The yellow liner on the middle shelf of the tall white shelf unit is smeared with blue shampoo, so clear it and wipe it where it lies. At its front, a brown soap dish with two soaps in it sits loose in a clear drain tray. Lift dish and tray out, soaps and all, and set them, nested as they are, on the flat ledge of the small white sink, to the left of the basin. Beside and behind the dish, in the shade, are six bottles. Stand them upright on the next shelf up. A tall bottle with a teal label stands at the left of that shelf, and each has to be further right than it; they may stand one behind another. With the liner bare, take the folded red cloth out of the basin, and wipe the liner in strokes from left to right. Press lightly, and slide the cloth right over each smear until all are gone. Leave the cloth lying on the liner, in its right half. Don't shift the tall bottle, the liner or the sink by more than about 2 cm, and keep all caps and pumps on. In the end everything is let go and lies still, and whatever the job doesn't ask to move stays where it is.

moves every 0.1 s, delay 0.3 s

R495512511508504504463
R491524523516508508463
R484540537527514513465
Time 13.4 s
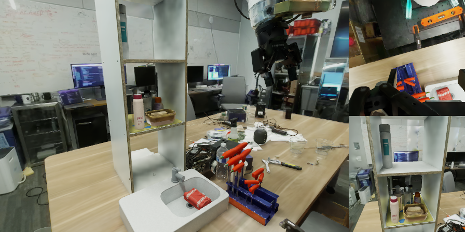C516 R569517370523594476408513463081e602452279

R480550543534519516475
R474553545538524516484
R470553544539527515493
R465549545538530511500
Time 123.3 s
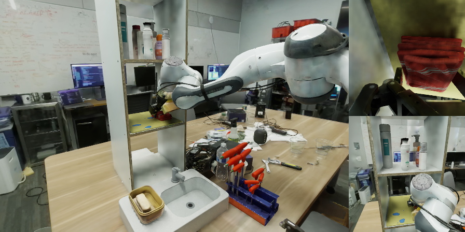C516 R477566478481578560414517451068e586503371

R499503500
R499503500
R499503500
R499503500
R499503500
R499503500
R500488496501499502490
R501473491503498503490
R492470474503495502490
R484470458502491501490
R474476443502487500490
R469481435501484498490
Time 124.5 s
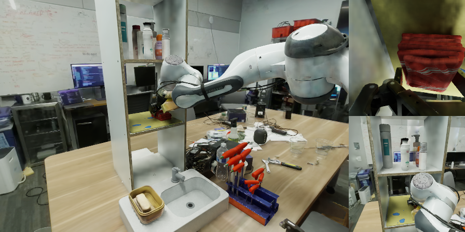C516 R476565477480578560414515451068e586503371

R468486431501483497490
R468490432500482496490
R477498446501485496490
R484506460501488497490
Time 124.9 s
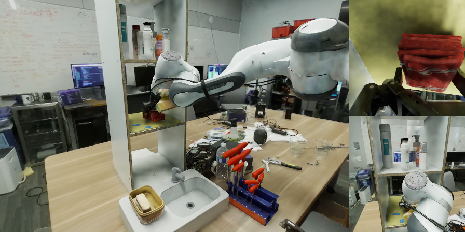C516 R466562462472578555420513442068e588501370

R492514478502492498490
R496518491502495499490
R498514496502496500490
R498513496502496500490
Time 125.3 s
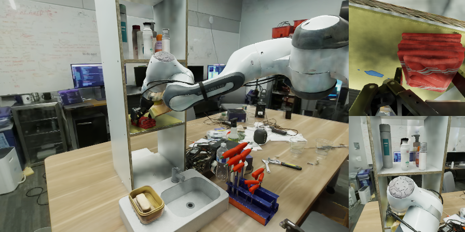C516 R457566447468580550428514432068e587500370

R499512495501497500490
R499512495501497500490
R505512499500499500490
R511512502500501499490
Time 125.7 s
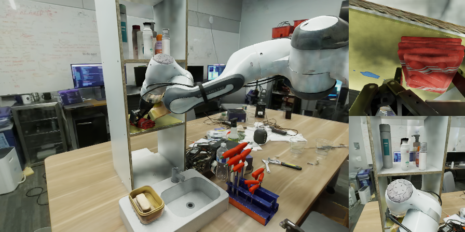C516 R456567446467580551429515431068e587500370

R516512506500503499490
R522512510500505499490
R529512515500507499490
R536511519500508498490
R542511522501509497490
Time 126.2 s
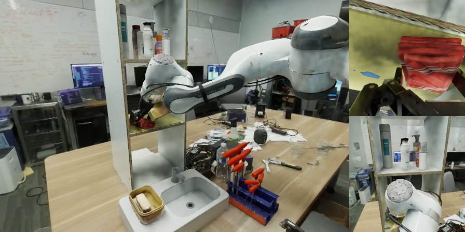C516 R457567446467580551429515431068e587500370

R545511523501510496490
R547511522501511496490
R547511520501512496490
R539497514501509495490
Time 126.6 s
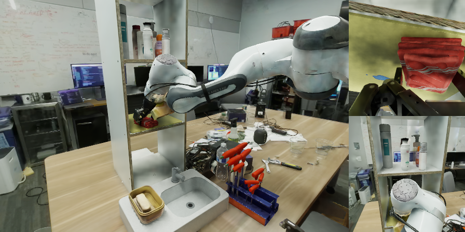C516 R461567450469580552424512436068e589500370

R530483507501506495490
R511476507502502496490
R493471507502500497490
R472477512503497499490
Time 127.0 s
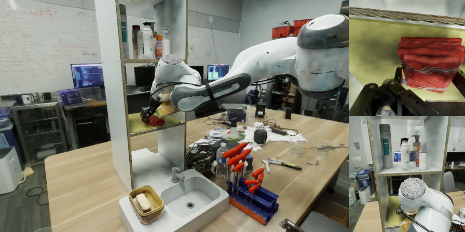C516 R469566456474580554419512443068e591499370

R455484518504494500490
R456497517503494500490
R463510517501495500490
R475517515499497499490
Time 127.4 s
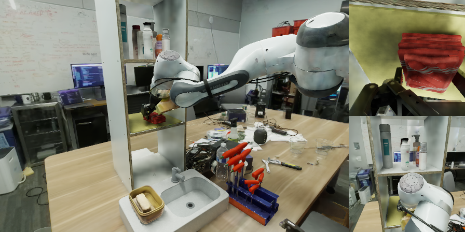C516 R469563459476580556418514445068e590498369

R485518515498498499490
R491512511
R495511506
R498511503499497498490
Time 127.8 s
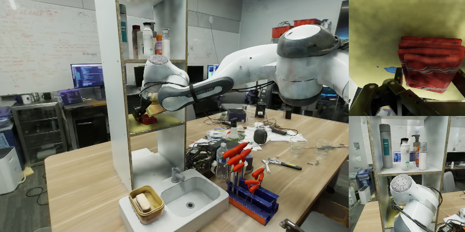C516 R458567462475579556420515442068e579505370

R499512501499497498490
R499512501499497499490
R500511500
R500511500
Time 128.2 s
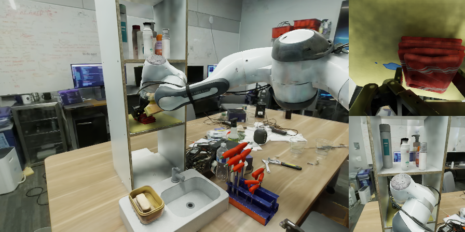C516 R456567464475579556420515443068e576507370

R500511500
R500511500
R500511500
R500511500
R500511500
R500511500
R506511504499499499490
R511511508
R517511512499501499490
R523511516
R527511518499502499490
R530511518499503498490
R530511517499503498490
